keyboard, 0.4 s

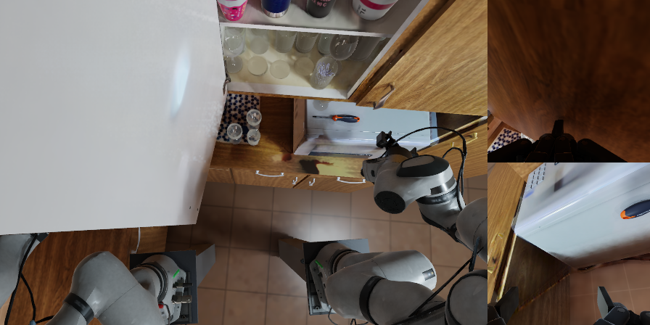R 516 976 261, 46 64 61, -80 0 60, 89. L -128 773 207, 77 60 20, 25 0 -97, 0. Camera 1496, 0 98 19, 100 0 0

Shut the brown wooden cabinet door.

R> x1 L> d41 s5 q6
